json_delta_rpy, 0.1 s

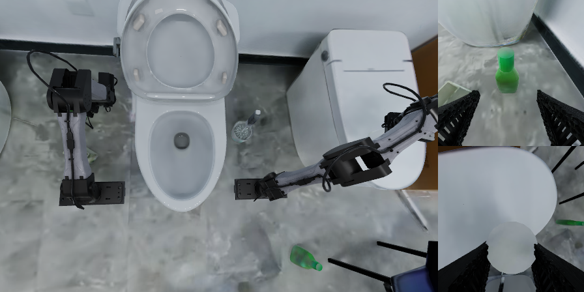R 171 -719 610, -8 -44 -90, -98 20 -1, 55. L 407 448 227, 11 81 -57, 99 -14 0, 94. Camera 2 3 1309, 18 -16 -97, -3 -99 16

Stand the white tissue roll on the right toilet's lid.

{"right": {"position": {"x": -2.3, "y": -8.1, "z": -8.7}, "rotation": {"roll": -0.3, "pitch": -0.3, "yaw": -0.8}, "grip": 0.15}}
